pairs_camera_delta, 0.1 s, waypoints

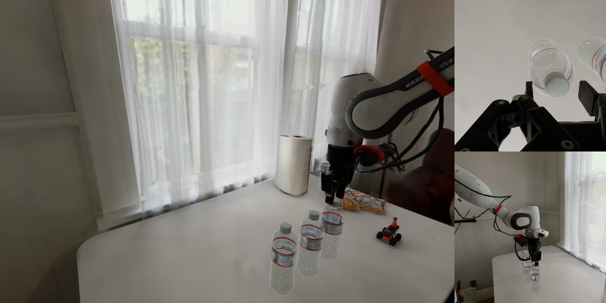R 320 138 659, 1 95 30, -82 19 -55, 54. Camera 536, -1 -96 -29

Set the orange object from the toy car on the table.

position x=+43 y=-38 z=+3 rotation rx=-0.3 ry=+7.0 rz=+2.1 grip=-1
